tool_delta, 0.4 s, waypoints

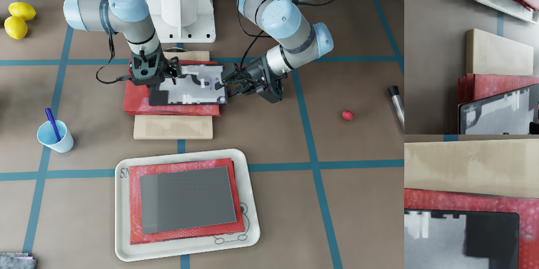R -91 747 512, 16 99 1, -99 16 -4, 81. L 102 739 489, -70 72 -3, -72 -70 -3, 60. Camera 799, 4 91 41, 100 -5 0

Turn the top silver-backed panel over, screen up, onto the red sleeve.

R500499500500500500499 L470501498479500500499
